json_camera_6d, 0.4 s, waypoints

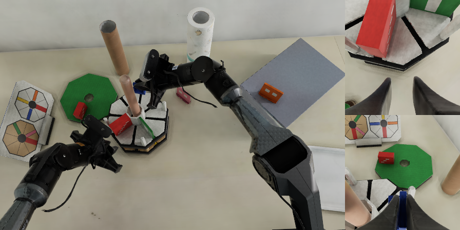R -94 -89 765, -79 8 60, 20 -90 38, 7. L -180 92 759, 31 -1 95, 80 54 -26, 23. Camera 865, -2 -39 -92
{"right": {"position": [-0.094, -0.089, 0.765], "rotation": [-0.576, -0.418, -0.702, 0.195, -0.905, 0.378], "gripper": 0.007}, "left": {"position": [-0.180, 0.092, 0.759], "rotation": [0.511, -0.841, -0.179, 0.801, 0.541, -0.256], "gripper": 0.023}}

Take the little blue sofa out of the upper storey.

{"right": {"position": [-0.094, -0.089, 0.765], "rotation": [-0.577, -0.418, -0.702, 0.194, -0.905, 0.379], "gripper": 0.000}, "left": {"position": [-0.217, 0.044, 0.778], "rotation": [0.787, -0.520, -0.332, 0.402, 0.841, -0.363], "gripper": 0.022}}
